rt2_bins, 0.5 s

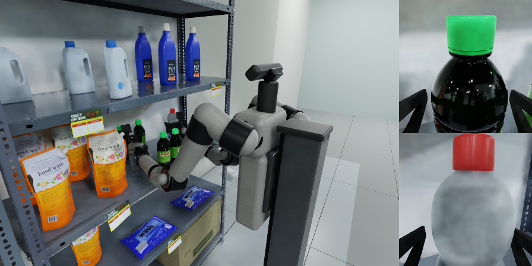R 731 -240 130, 94 -28 18, -28 -96 0, 89. L 756 101 113, 98 -20 4, -20 -98 0, 89. Base. Camera -268 679 552, 61 -72 -34, -76 -65 0

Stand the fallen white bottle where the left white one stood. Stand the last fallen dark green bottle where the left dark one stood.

0 94 143 131 117 107 133 0 81 137 131 126 112 126 0 128 128 128
